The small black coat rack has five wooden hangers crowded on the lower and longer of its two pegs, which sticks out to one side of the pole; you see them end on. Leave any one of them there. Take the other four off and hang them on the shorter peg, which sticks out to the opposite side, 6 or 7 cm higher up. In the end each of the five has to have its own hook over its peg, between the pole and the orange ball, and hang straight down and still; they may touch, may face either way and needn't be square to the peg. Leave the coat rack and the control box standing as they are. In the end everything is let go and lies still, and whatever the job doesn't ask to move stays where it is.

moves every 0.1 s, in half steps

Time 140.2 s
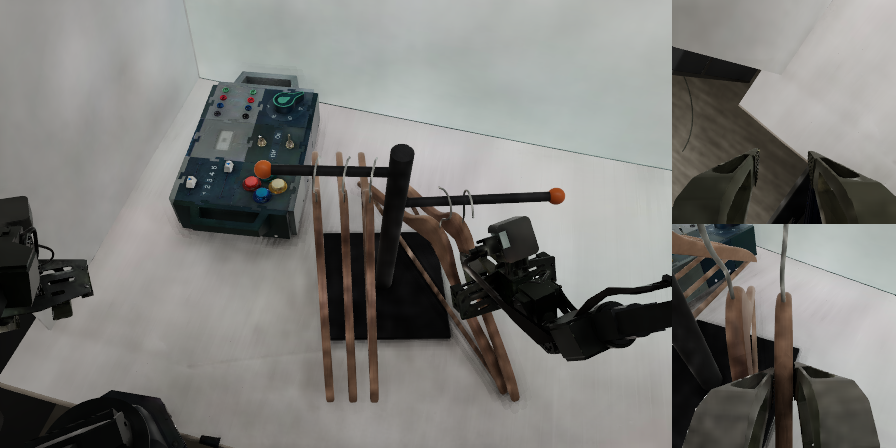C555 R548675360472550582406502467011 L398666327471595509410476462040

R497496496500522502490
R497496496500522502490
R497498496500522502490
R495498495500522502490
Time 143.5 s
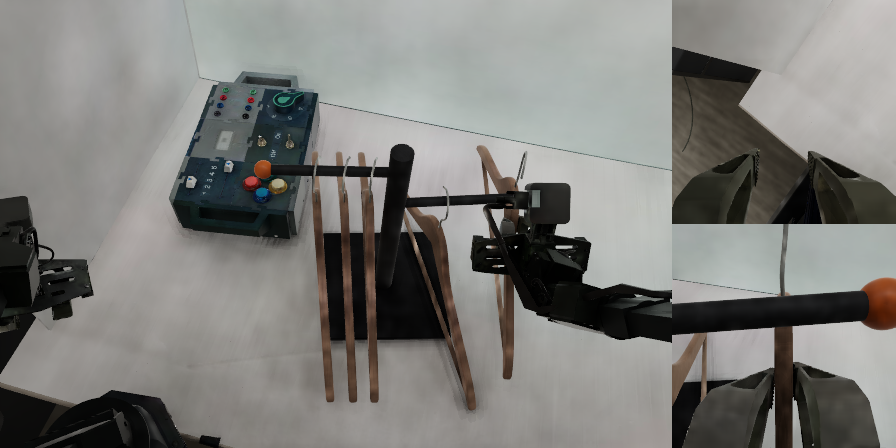C555 R566663367506549587400501506012 L398666327471595509410476462040

R587506488494510499490
R583506488494510499490
R583508486494508499490
R580500481496510501490
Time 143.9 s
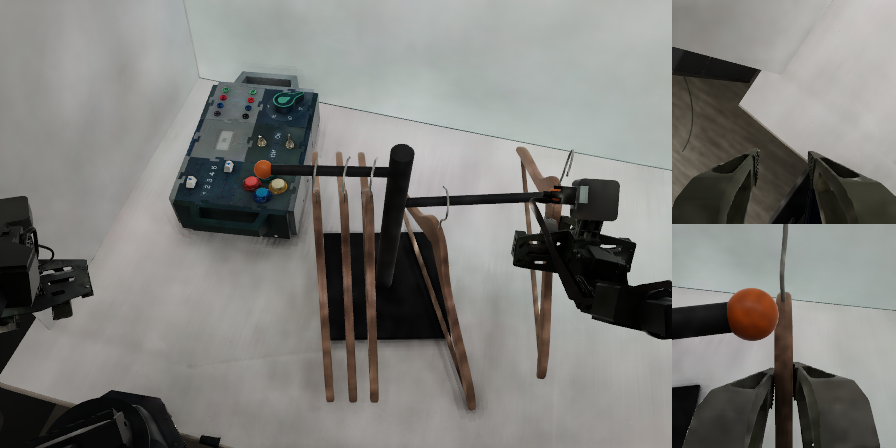C555 R581662367511550586401501512011 L398666327471595509410476462040

R577494473498512500490
R555472448506516497490
R538456424512520496490
R525446416518520496490
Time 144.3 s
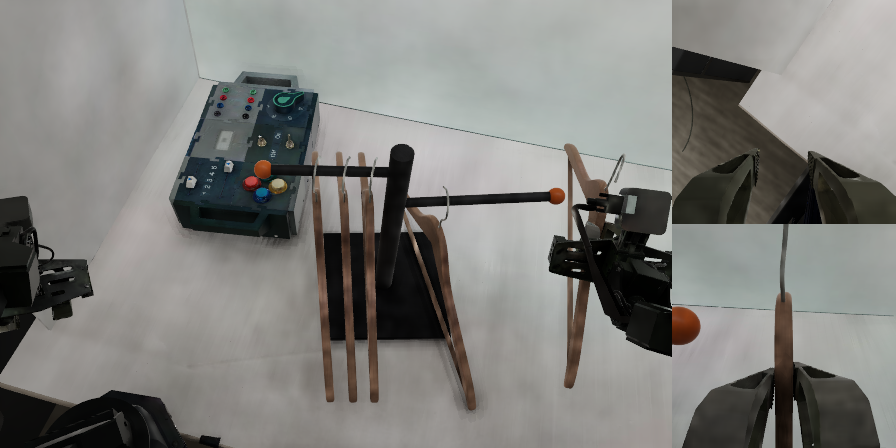C555 R591655359521544587403502523011 L398666327471595509410476462040

R518446413518520498490
R506442430514516498490
R497440446510512499490
R489442465504506501490
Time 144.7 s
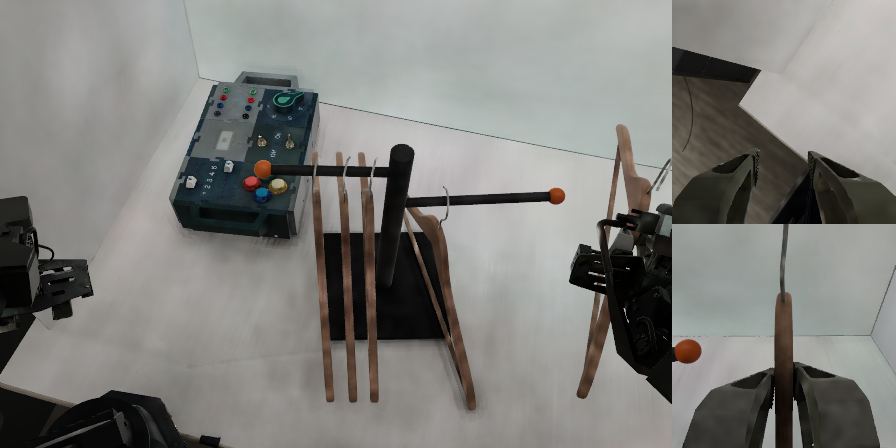C555 R594640348532532589405504532011 L398666327471595509410476462040

R485442478503502504490
R482444490501500506490
R482442499503498506490
R482442501503498506490
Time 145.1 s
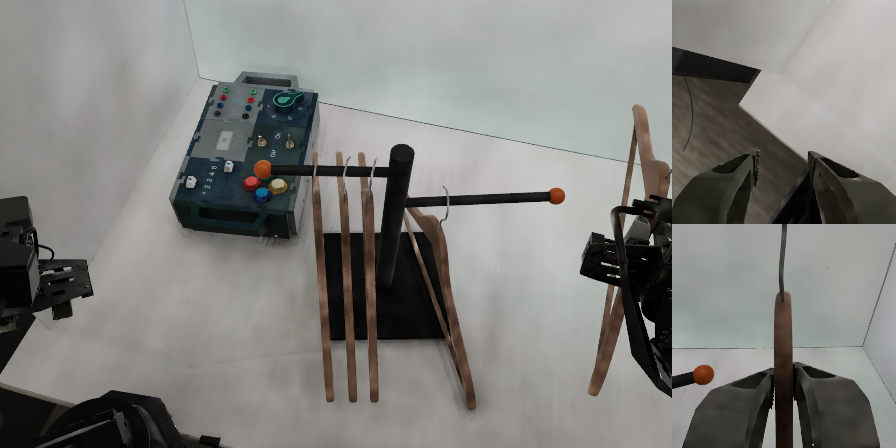C555 R592629345533530590406504533011 L398666327471595509410476462040

R482442502503498506490
R478434503503496506490
R474426504503496506490
R458410504505494503490
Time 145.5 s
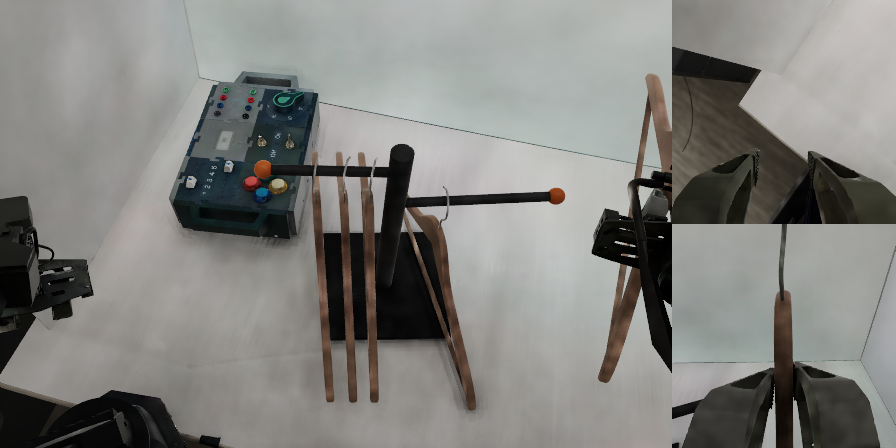C555 R590615344533527591406504533012 L398666327471595509410476462040

R440402504505490503490
R424412505503486504490
R418426505501484504490
R416446508500484502490
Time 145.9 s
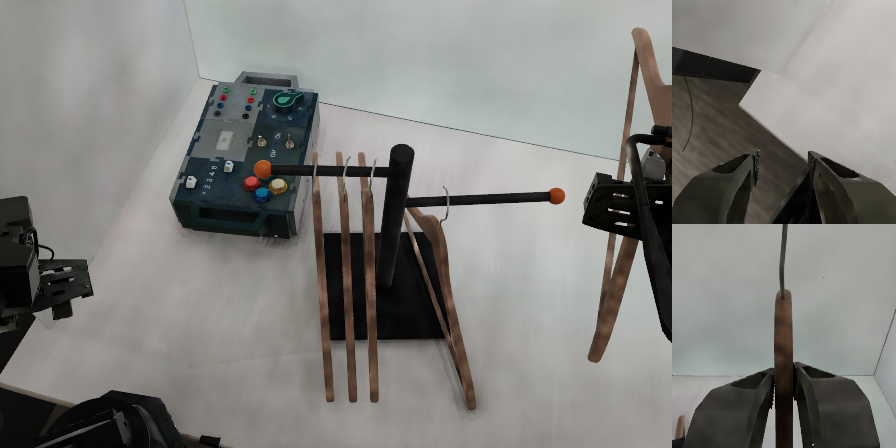C555 R579600344527525593404501527012 L398666327471595509410476462040

R415456510500482500490
R439476511497488496490
R437480511497488496490
R427480512497486496490
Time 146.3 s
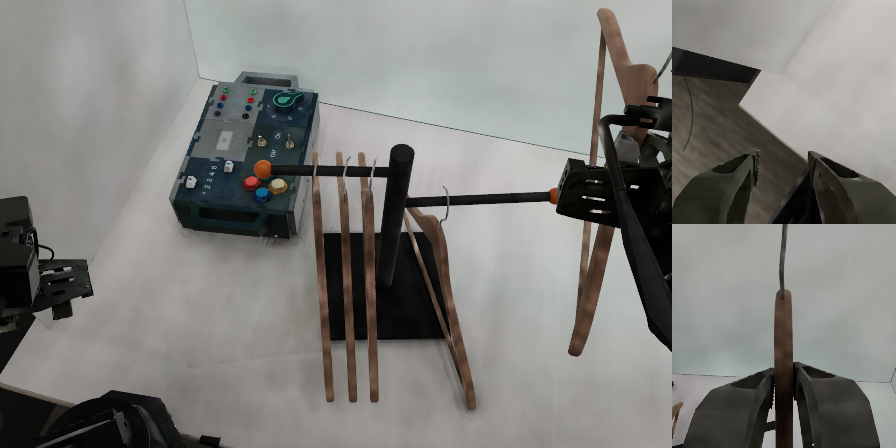C555 R569594344521525595402501521012 L398666327471595509410476462040

R409478513498482498490
R403478514500480498490
R403482512499480496490
R403484512497480496490
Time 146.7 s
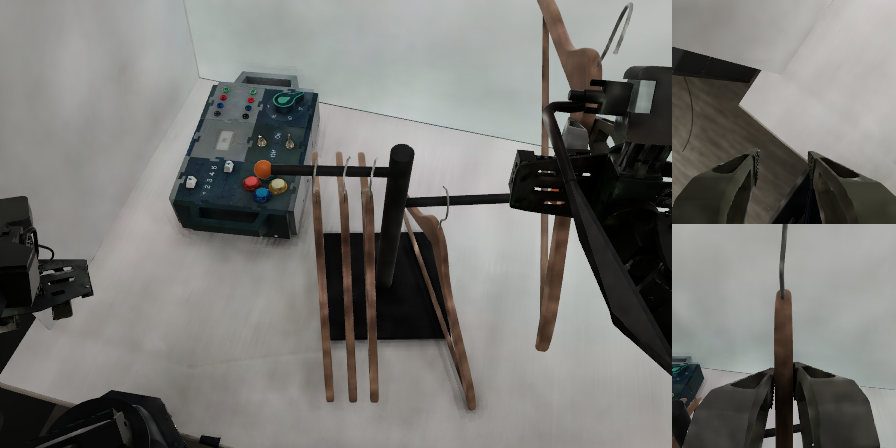C555 R555590344511526596401501511012 L398666327471595509410476462040

R401486512497482496490
R400488510498482498490
R400490508500482498490
R398490508499482496490
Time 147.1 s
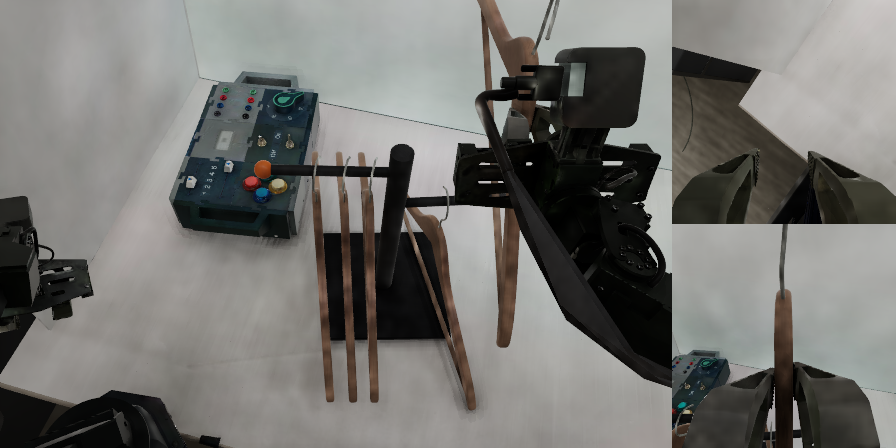C555 R542588345504527596400501504012 L398666327471595509410476462040

R398492506499484496490
R398492504500484498490
R398494504500486498490
R398494504499486496490
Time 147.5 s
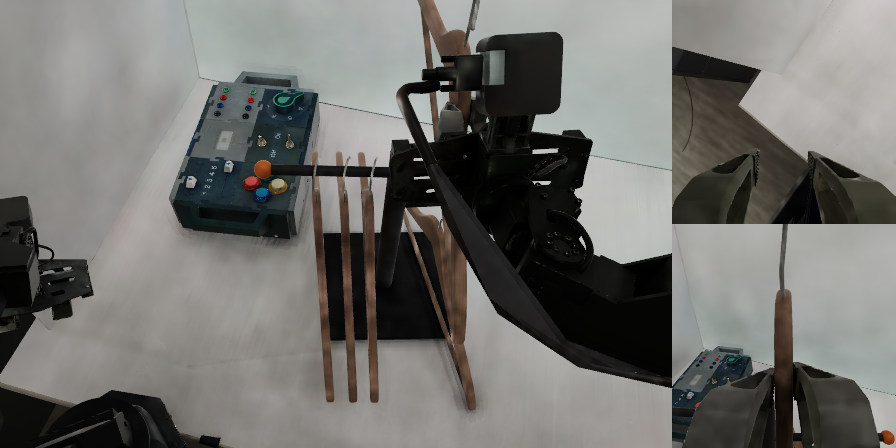C555 R525586345496528596400501495012 L398666327471595509410476462040

R397496502500488498490
R397498500500488498490
R397500500500488498490
R397500500502490498490
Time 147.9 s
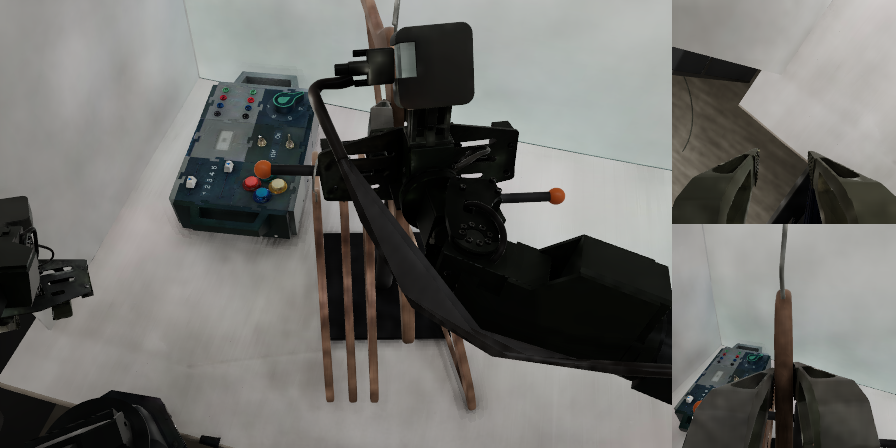C555 R510585345491530595400502490011 L398666327471595509410476462040

R397502498502492498490
R398504496502494498490
R398506496500494498490
R398506496500494500490
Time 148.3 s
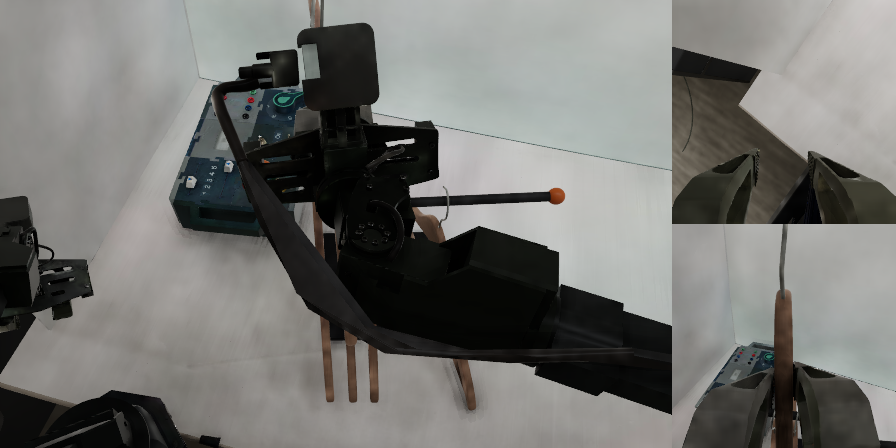C555 R495586345490530595401502489011 L398666327471595509410476462040

R400510496
R400516496
R402522495500494498490
R403528497
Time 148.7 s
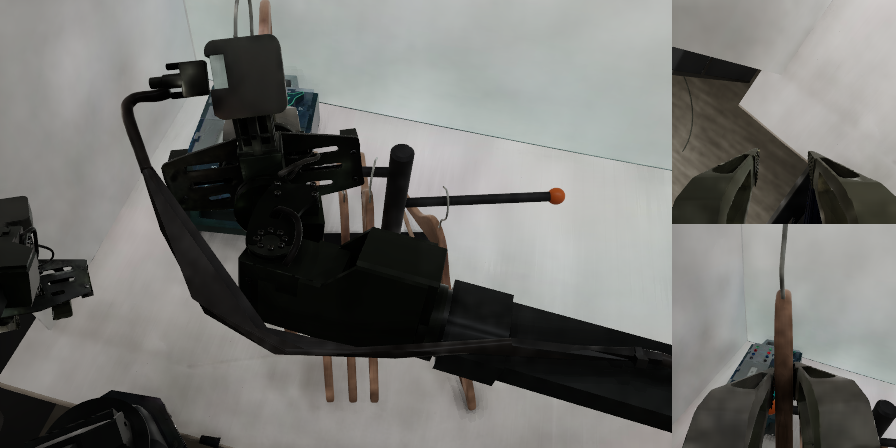C555 R481589345489532594401502488011 L398666327471595509410476462040

R407536501500496498490
R413542502498496500490
R422552505
R430558506498496500490
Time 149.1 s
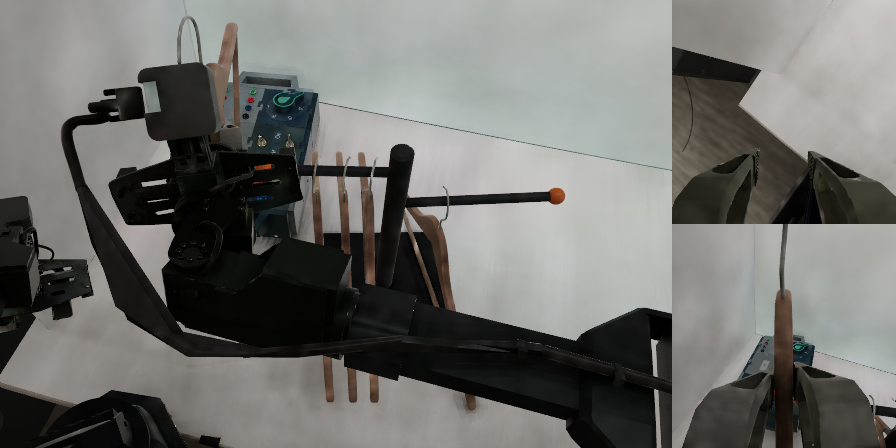C555 R469597347490534593401503488011 L398666327471595509410476462040

R443564510498498500490
R451570511496498501490
R466574515
R478576517496498501490
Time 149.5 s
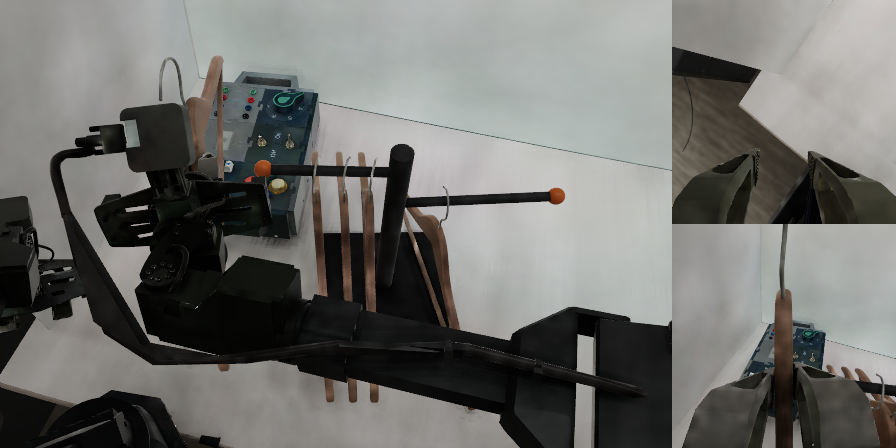C555 R462608348490537592401502488011 L398666327471595509410476462040

R491580523
R497586525495500497490
R500588526
R497588525495500497490
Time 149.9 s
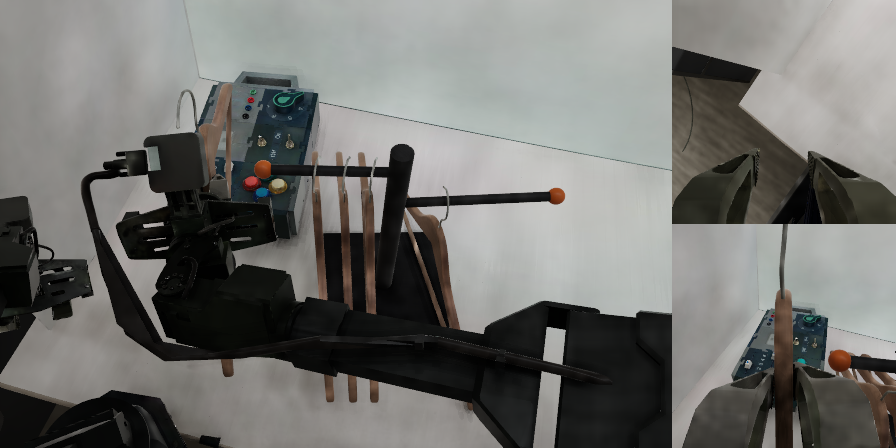C555 R462623352491540591401501490011 L398666327471595509410476462040

R500588526
R500586528495500497490
R501576534
R501560538
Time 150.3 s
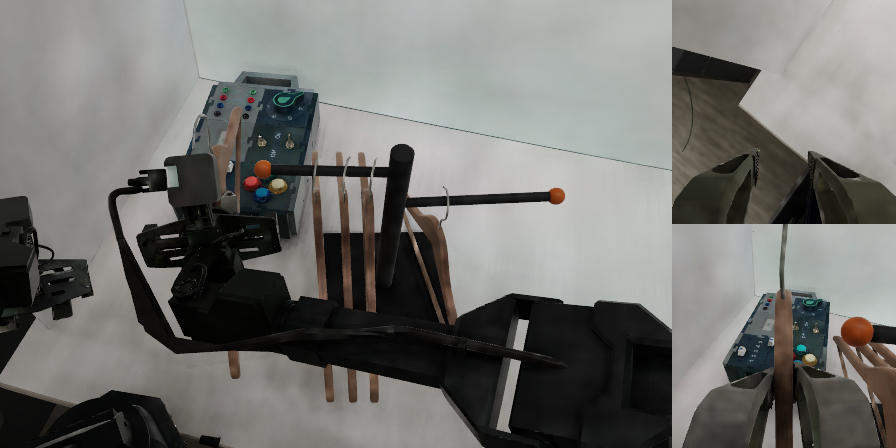C555 R462636357492543590400501491011 L398666327471595509410476462040

R501548536
R499532524
R497526519
R496524517
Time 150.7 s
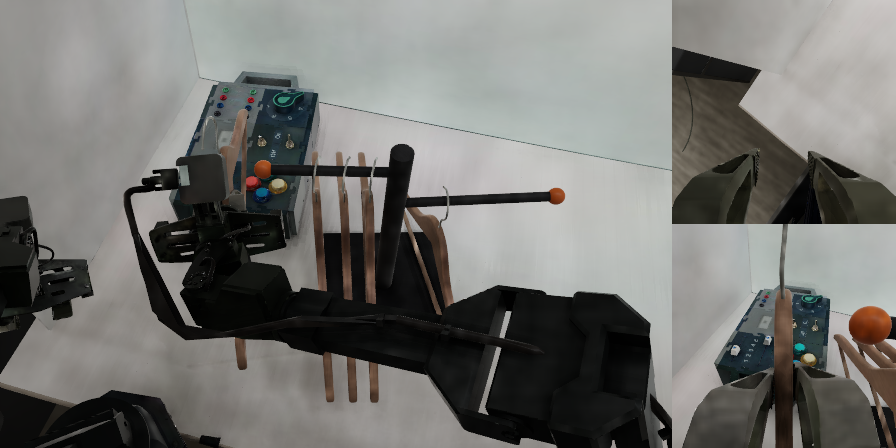C555 R463642362492543590400502491011 L398666327471595509410476462040

R496524517
R499518518
R498514516
R496512515
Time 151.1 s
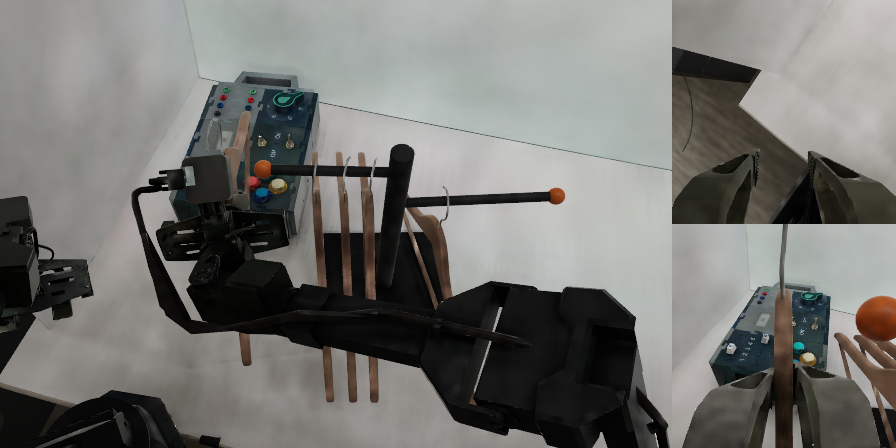C555 R463645364493544590400503491011 L398666327471595509410476462040

R494512515
R494512515
R493506511
R493502507
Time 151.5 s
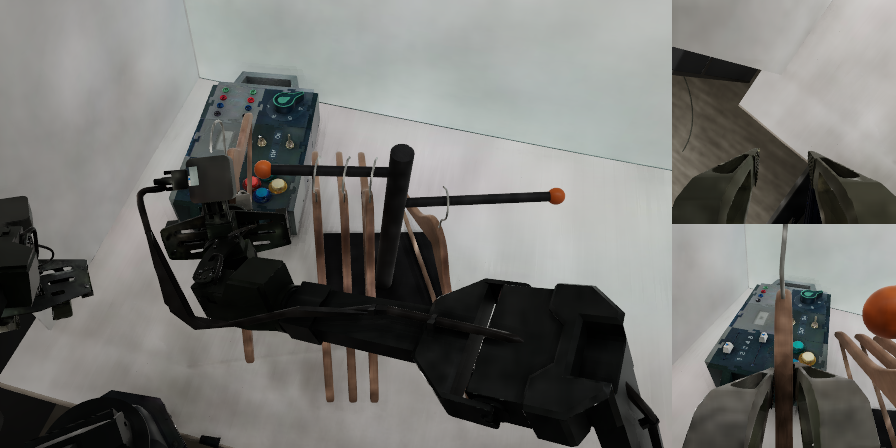C555 R464647366493544590400503491011 L398666327471595509410476462040

R492496503
R492498501
R492496501
R492496501
R494496501
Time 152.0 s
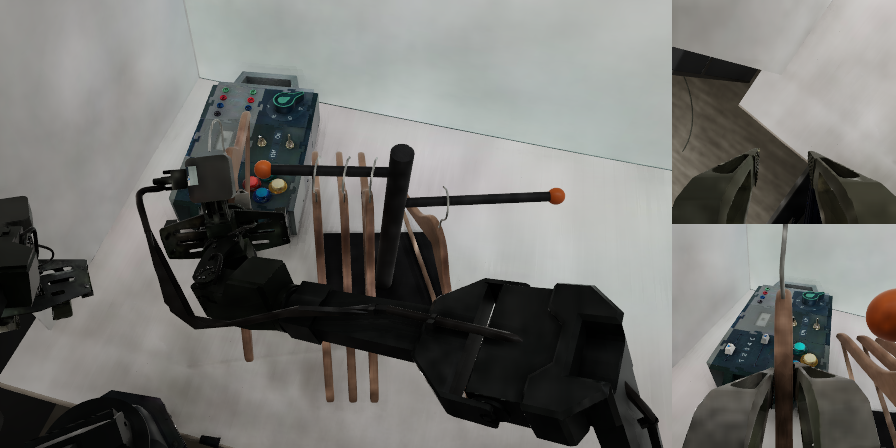C555 R463647366492543590401503490011 L398666327471595509410476462040

R496500501
hold
hold
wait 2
R524502497500504502490
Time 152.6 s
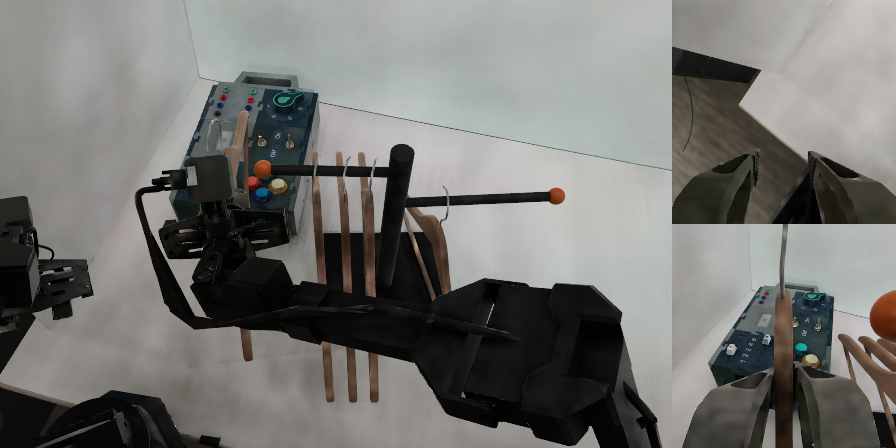C555 R463647366492543590401502490011 L398666327471595509410476462040

R548504493499506504490
R574506492498508502490
R586490496499508504490
R586494492497506505490
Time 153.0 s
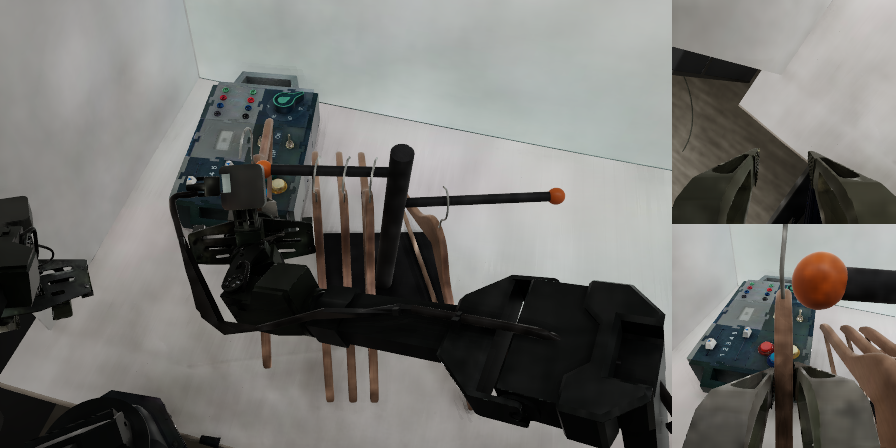C555 R473650365494544589400500494011 L398666327471595509410476462040

R575500486496504503490
R548500483
R533506477496502501490
R522510473494502501490
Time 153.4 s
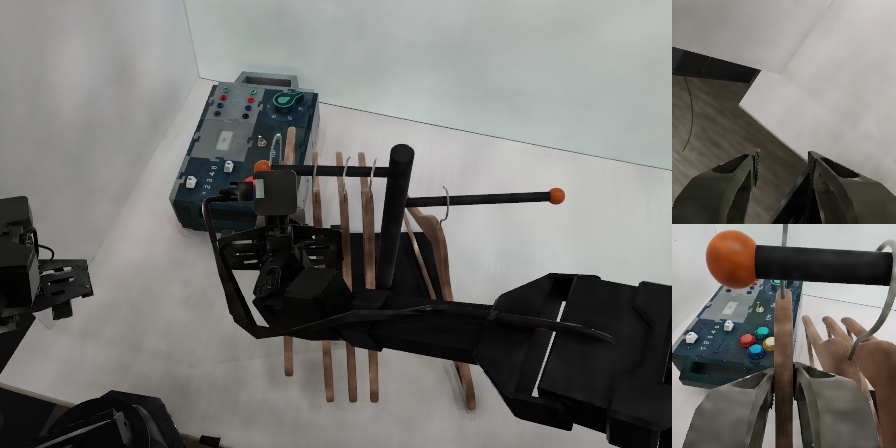C555 R481651363495546589400499495011 L398666327471595509410476462040

R520514473494502501490
R516512473
R509510475496500501490
R505508477496498499490
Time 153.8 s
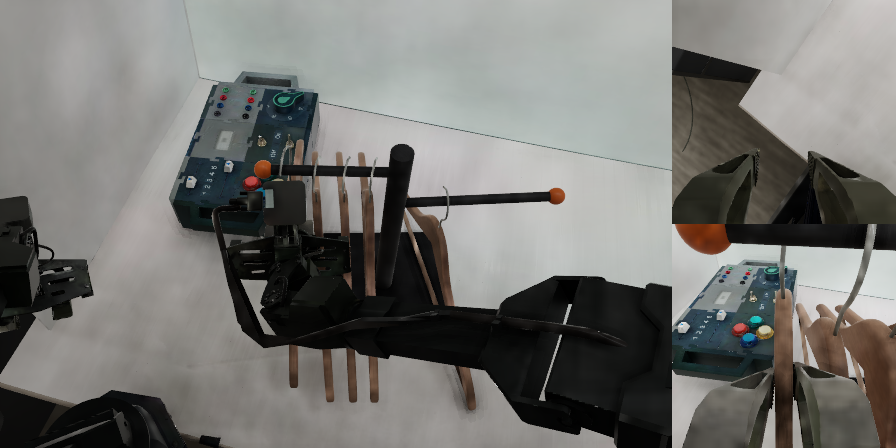C555 R483655360497549587400498497012 L398666327471595509410476462040

R505508479
R507508481496498501490
R507510479494498501490
R505506481
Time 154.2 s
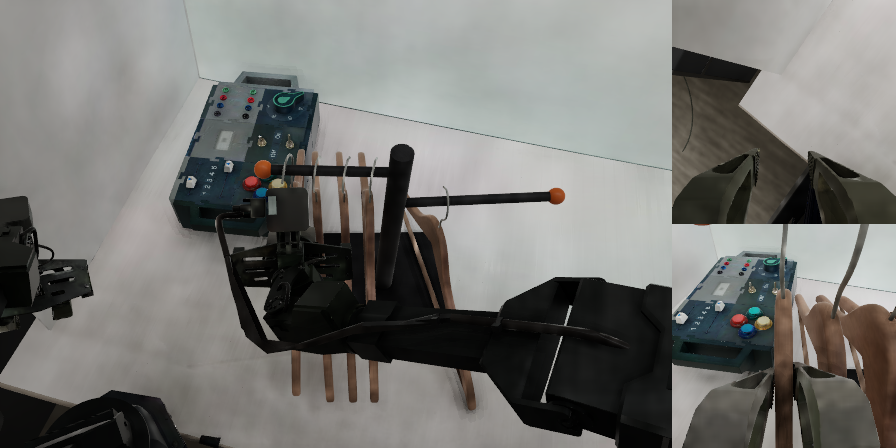C555 R484657359496551586400498497012 L398666327471595509410476462040

R504500483
R502500486
R502500486
R502502486
R502500486
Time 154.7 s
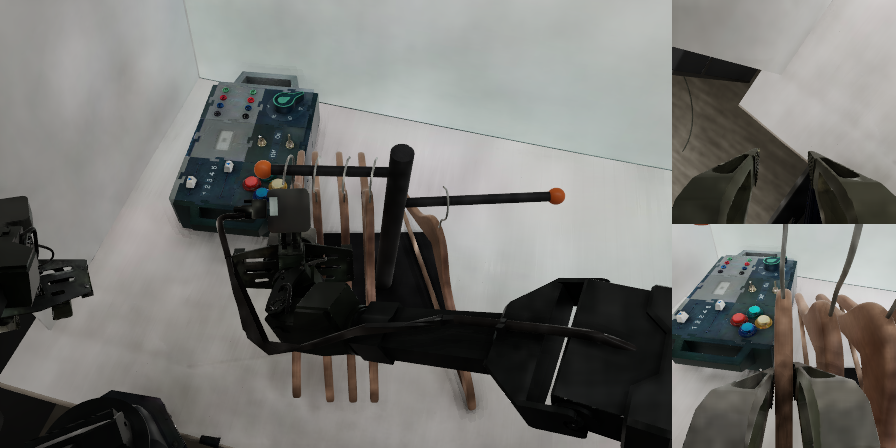C555 R484657358496551586400498497012 L398666327471595509410476462040

R503502490
R501502494
hold
hold
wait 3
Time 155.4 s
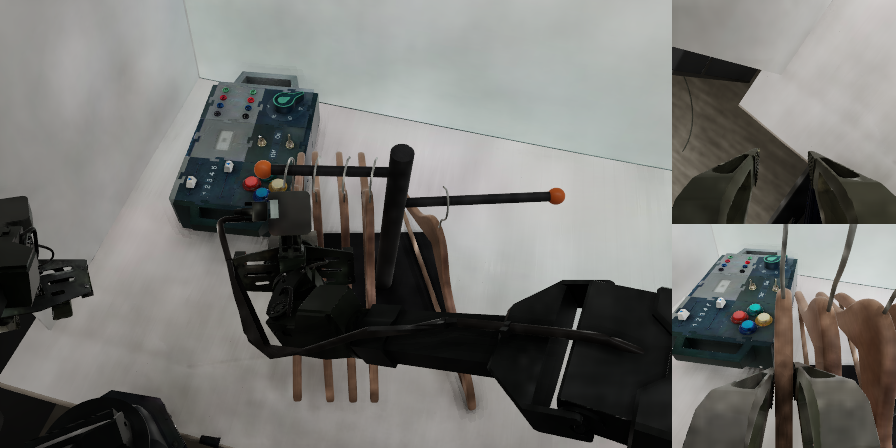C555 R484657357496551586400498496012 L398666327471595509410476462040

R500500500500500500514
R500500500500500500513
R500500500500500498511
hold
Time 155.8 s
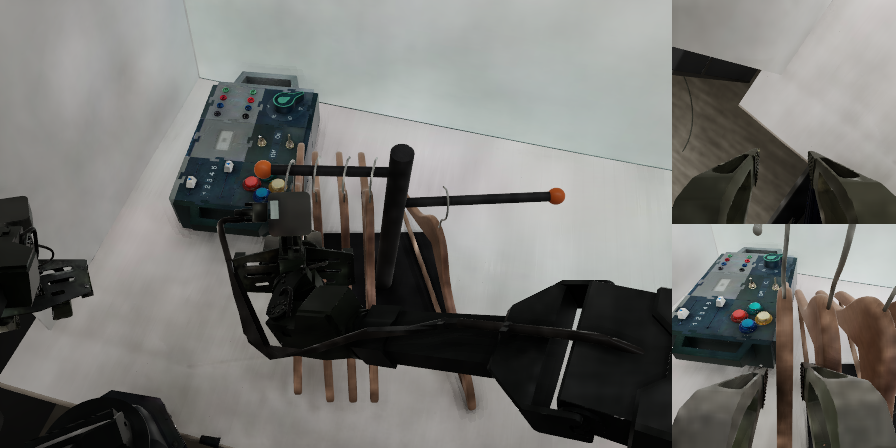C555 R485657357496552585400498497023 L398666327471595509410476462040

hold
hold
hold
R499486482
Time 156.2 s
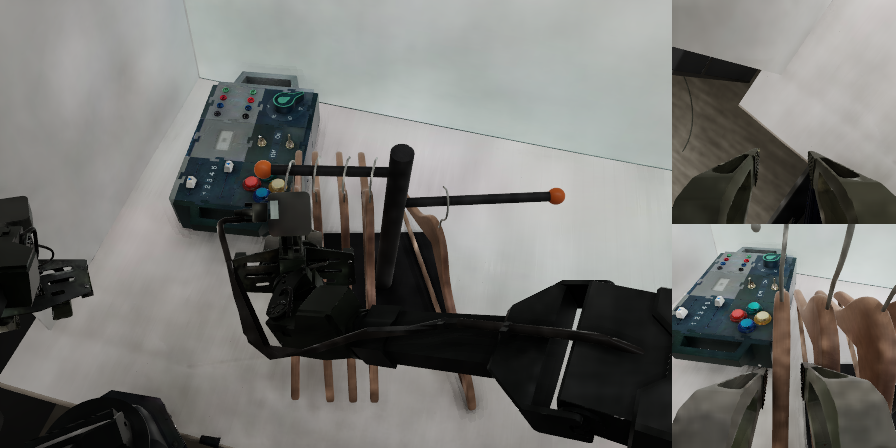C555 R485657357497552586400499497024 L398666327471595509410476462040

R501474462
R502464441
R503462433
R504464431
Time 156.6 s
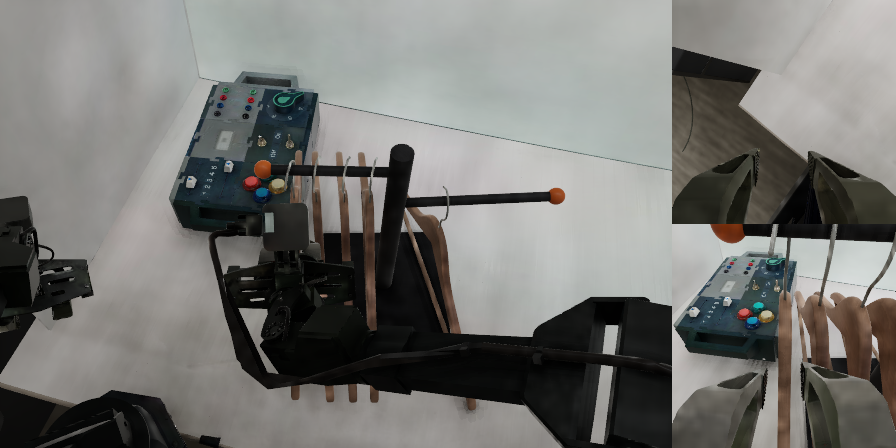C555 R484650347496551586400498496024 L398666327471595509410476462040

R507464432
R508478456
R505492479
R505504495
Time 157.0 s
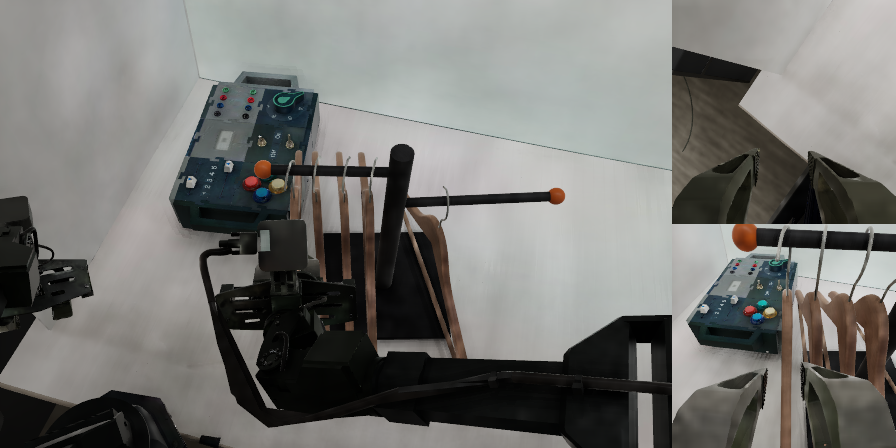C555 R484646340495551586400498496024 L398666327471595509410476462040

R506506501
R506506503
R506506501
R504504501
hold
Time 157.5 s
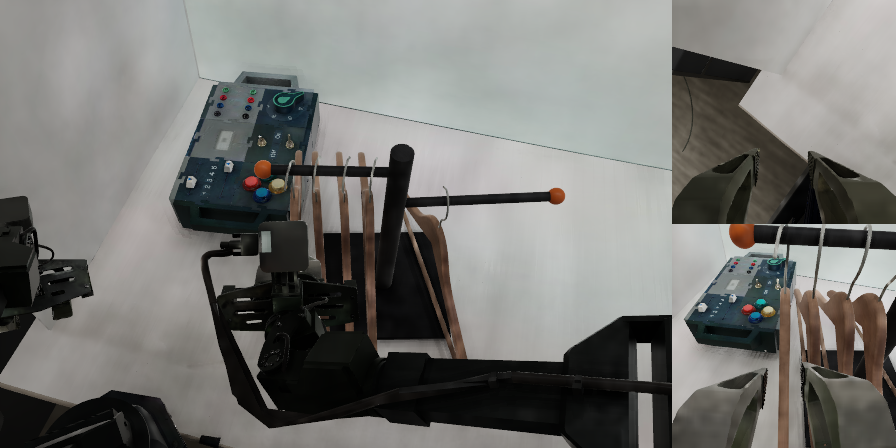C555 R485646340496551586400498496024 L398666327471595509410476462040

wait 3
R501512520
R499524538
R500536555
R496540557
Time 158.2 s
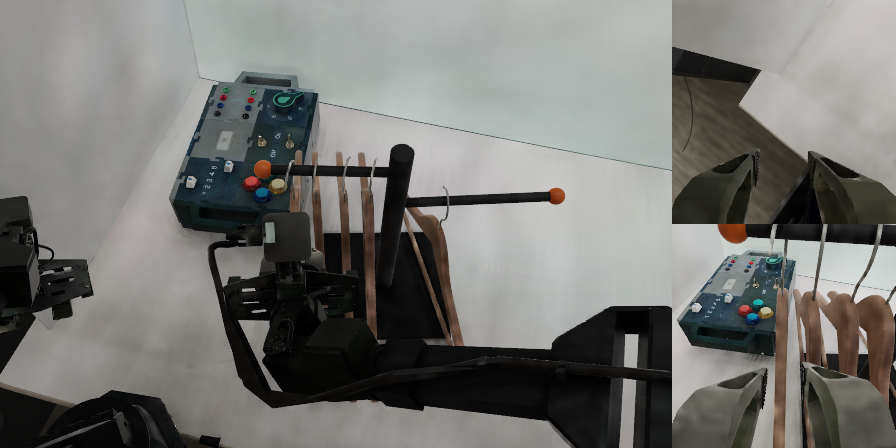C555 R486650345496552586400500496024 L398666327471595509410476462040

R492530546
R491522538
R490520532
R492520531
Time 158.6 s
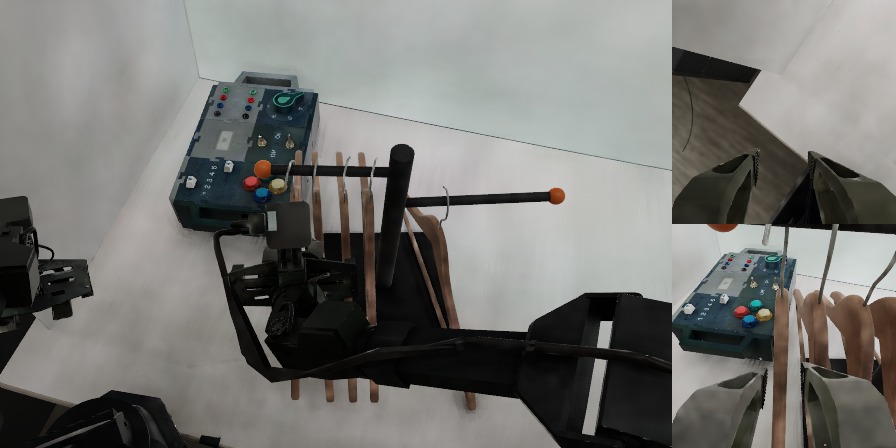C555 R485653351496552586400500496024 L398666327471595509410476462040

R492514527
R493514523
R493512521
R493510521
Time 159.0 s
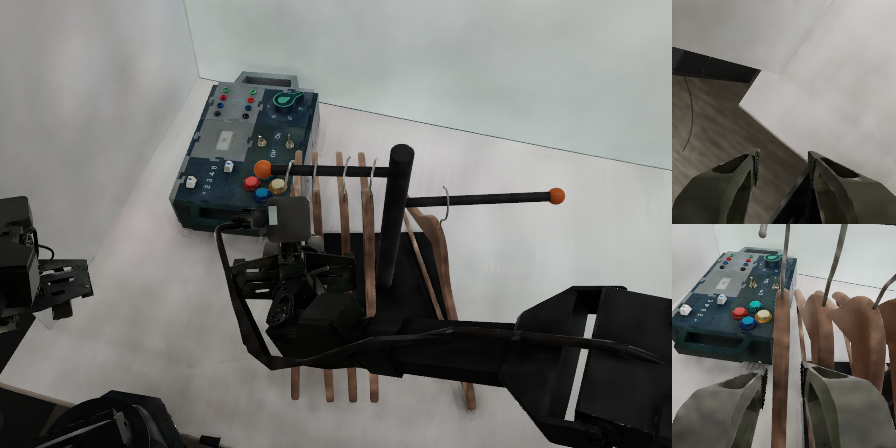C555 R485655354496552586400500495024 L398666327471595509410476462040

R495510521
R495512519
R494510515
R495504511
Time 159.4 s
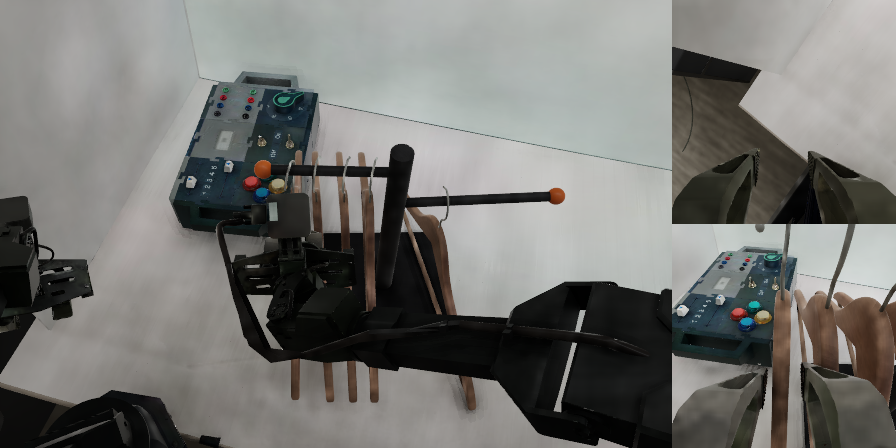C555 R485657356496552586400500496024 L398666327471595509410476462040

R495504507
R495502507
R495502507
R495502507
R497502505
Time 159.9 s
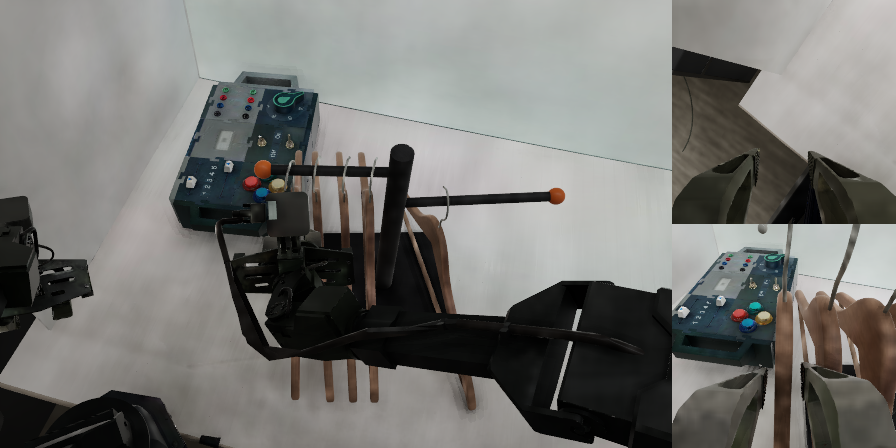C555 R484657357496552586400499496024 L398666327471595509410476462040

hold
hold
hold
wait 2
R500500500500500502476
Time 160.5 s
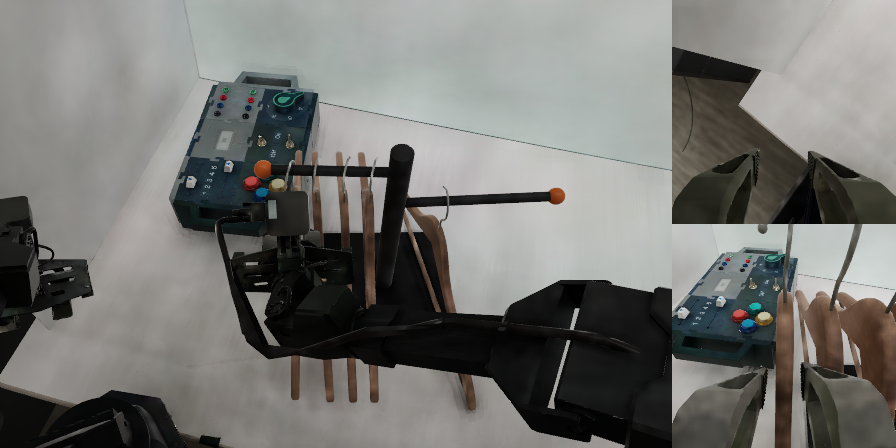C555 R484657357496552586400499496018 L398666327471595509410476462040

R500500500500500500476
R500500500500500500489
R500502498500500500490
R500500498500500500490
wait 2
R502496500
R502490500
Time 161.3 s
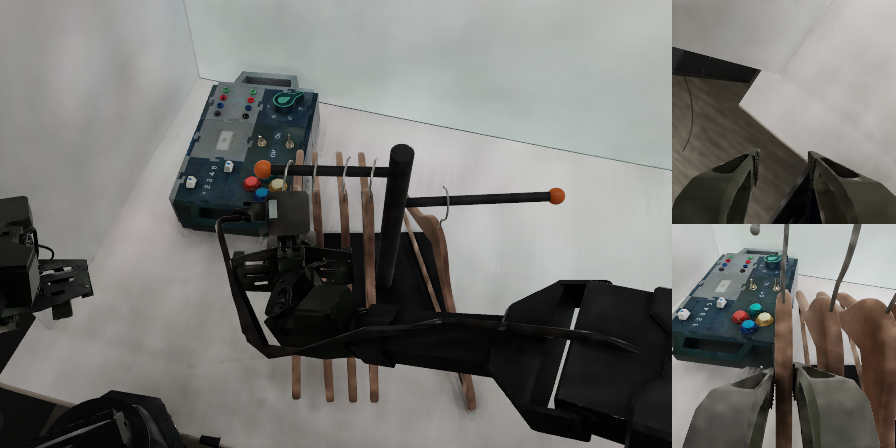C555 R484657357496551586400498496011 L398666327471595509410476462040

R504492499500504500490
R506492499500508500490
R506494499500510500490
R502496498500508500490
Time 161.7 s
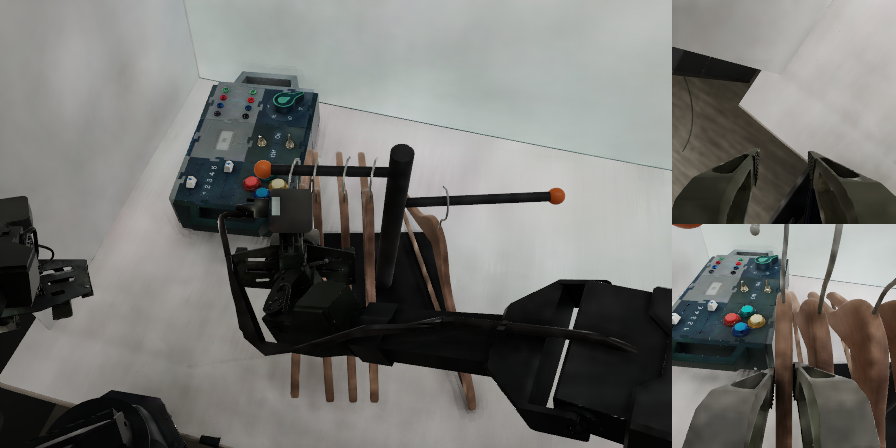C555 R486656358501552586400498502011 L398666327471595509410476462040

R498502498
R495504497
R495504497
R494502497
R495502497
R493500495
R493500495
R494500497
R494500497
R495500497
R495502495
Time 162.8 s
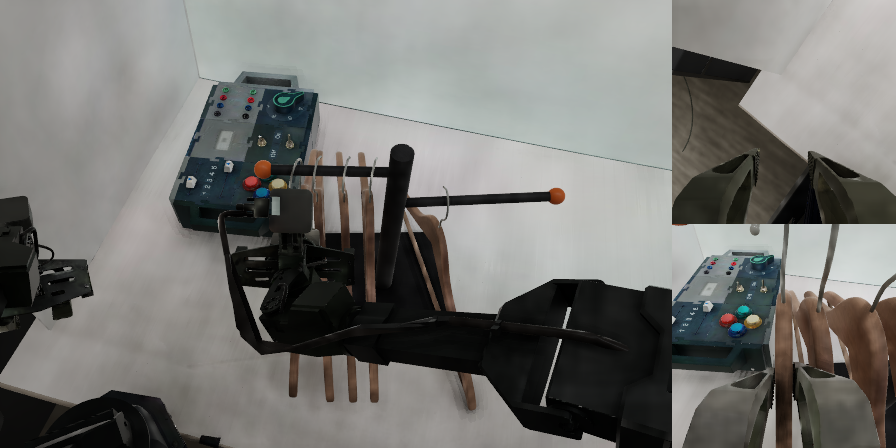C555 R486657358502552586400498503011 L398666327471595509410476462040

R495502495
hold
hold
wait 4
R500500500500500500514
